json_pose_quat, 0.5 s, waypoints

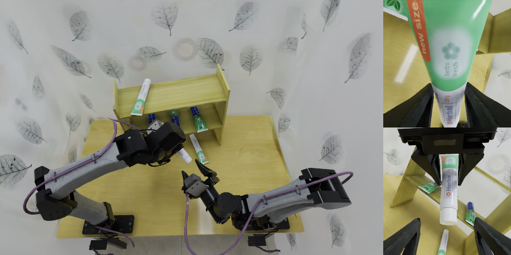R 128 -31 268, 86 51 5, 41 -74 54, 59. L 211 28 292, 59 -27 -76, 36 -76 54, 35. Camera -183 -42 959, 57 1 -82, -2 -100 -2
{"right": {"position": [0.128, -0.031, 0.268], "rotation": [0.010, 0.585, 0.362, 0.726], "gripper": 0.059}, "left": {"position": [0.211, 0.028, 0.292], "rotation": [0.224, 0.902, 0.262, 0.260], "gripper": 0.035}}

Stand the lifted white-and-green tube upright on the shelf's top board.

{"right": {"position": [0.125, -0.038, 0.262], "rotation": [0.027, 0.585, 0.368, 0.722], "gripper": 0.060}, "left": {"position": [0.239, 0.037, 0.333], "rotation": [0.180, 0.894, 0.206, 0.355], "gripper": 0.024}}
